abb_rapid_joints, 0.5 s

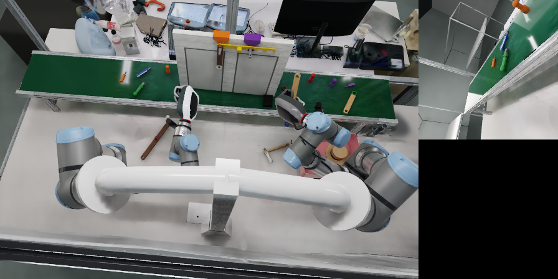R joints 50 -50 139 97 -98 -185, 566 -318 406, 65 -39 -66, 33 92 -21, 25, tips -36 109 199, -34 150 200, -24 122 123, -46 121 109, -64 115 91. L joints -20 -134 -116 50 21 172, 605 232 329, 62 38 -69, 78 -42 46, 40, tips 40 103 198, 36 157 200, 26 121 119, 47 120 105, 66 113 87. Camera -203 24 1623, 40 3 -92, 8 -100 0
T_ROB_R: MoveAbsJ [50.4,-50.5,139.0,96.7,-97.9,-184.6], vmax, fine, tool0;
T_ROB_R: g_MoveTo 24.8;
T_ROB_R: Set_thumb [-35.8,108.6,199.4];
T_ROB_R: Set_index [-34.0,149.6,200.4];
T_ROB_R: Set_middle [-24.3,121.6,123.1];
T_ROB_R: Set_ring [-45.5,121.0,108.8];
T_ROB_R: Set_little [-63.9,115.1,90.6];
T_ROB_L: MoveAbsJ [-20.0,-134.1,-115.6,50.2,21.3,171.9], vmax, fine, tool0;
T_ROB_L: g_MoveTo 40.5;
T_ROB_L: Set_thumb [39.5,102.6,198.1];
T_ROB_L: Set_index [35.6,157.3,199.7];
T_ROB_L: Set_middle [26.1,121.0,119.4];
T_ROB_L: Set_ring [47.4,119.9,105.2];
T_ROB_L: Set_little [65.7,113.3,87.2];

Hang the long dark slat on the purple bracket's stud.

T_ROB_R: MoveAbsJ [66.7,-61.8,141.7,110.8,-122.2,-219.7], vmax, fine, tool0;
T_ROB_R: g_MoveTo 0.0;
T_ROB_R: Set_thumb [-35.7,108.2,199.7];
T_ROB_R: Set_index [-34.0,149.2,200.2];
T_ROB_R: Set_little [-64.0,115.0,90.7];
T_ROB_L: MoveAbsJ [-21.0,-143.5,-102.4,98.6,24.9,111.7], vmax, fine, tool0;
T_ROB_L: g_MoveTo 40.2;
T_ROB_L: Set_thumb [39.6,103.3,197.8];
T_ROB_L: Set_index [35.7,156.4,199.4];
